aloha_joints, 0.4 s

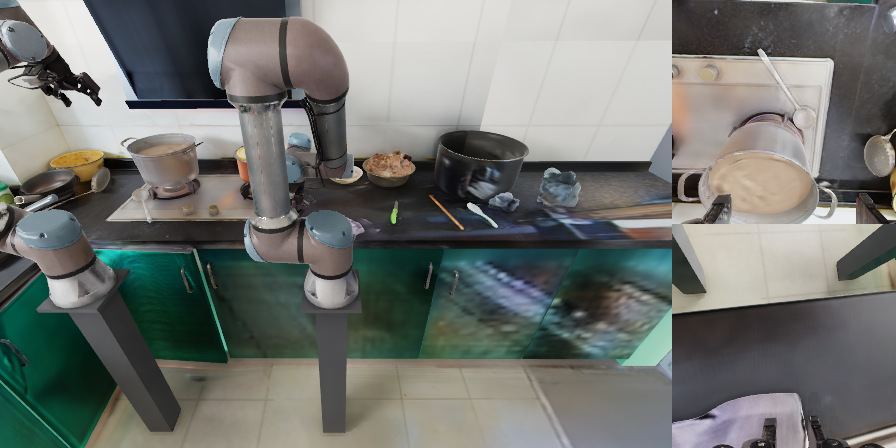R joints 86 -90 144 -144 -78 5, 345 -185 27, 2 21 -98, 14 97 21, 25. L joints 72 -127 112 -102 -82 -16, 370 412 431, 48 0 -88, -1 100 -1, 88. Camera -656 -371 676, 83 1 -56, 1 -100 0
[1.260, -2.218, 1.955, -1.779, -1.425, -0.284, 1.00, 1.500, -1.569, 2.513, -2.520, -1.355, 0.085, 0.29]

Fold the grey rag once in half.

[1.260, -2.218, 1.955, -1.779, -1.425, -0.284, 1.00, 1.504, -1.551, 2.519, -2.544, -1.355, 0.089, 0.28]
